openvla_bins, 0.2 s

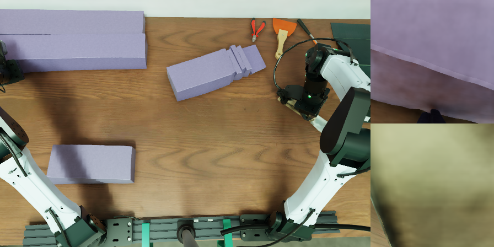R 406 -33 811, 29 55 78, 60 -74 30, 32. L -577 -174 840, -20 -24 95, 95 -29 12, 0. Camera 785, 4 -32 -95

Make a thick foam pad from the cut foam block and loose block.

127 128 128 127 129 128 0 128 128 128 128 128 128 0
